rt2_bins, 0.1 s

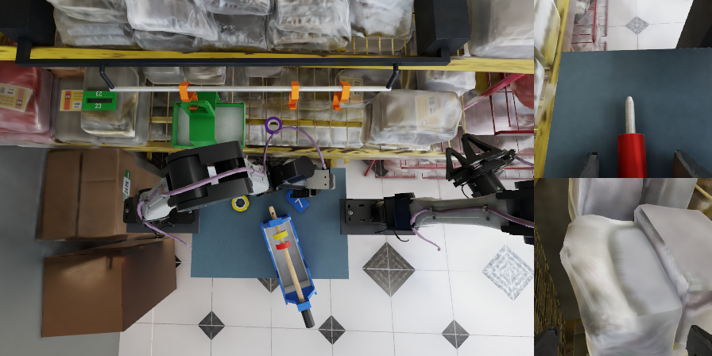R 167 -470 121, 92 32 -24, -23 -8 -97, 67. L 92 -156 -47, -1 -76 -64, -100 1 1, 37. Camera 0 -4 775, 13 2 -99, 1 -100 -2

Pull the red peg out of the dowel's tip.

0 128 128 128 128 128 128 69 128 128 129 128 128 128 146
